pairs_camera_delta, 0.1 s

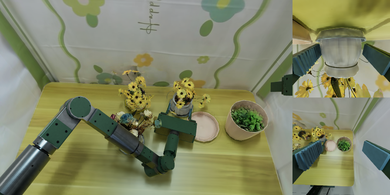R 364 -25 512, 1 -2 100, 100 2 -1, 86. L 145 53 899, 26 -56 78, -96 -24 15, 86. Camera 818, 0 -55 -84

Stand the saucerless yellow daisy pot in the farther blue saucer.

R: position x=+0 y=+0 z=+0 | L: position x=-4 y=+11 z=-8 rotation rx=-0.3 ry=+0.3 rz=+0.1
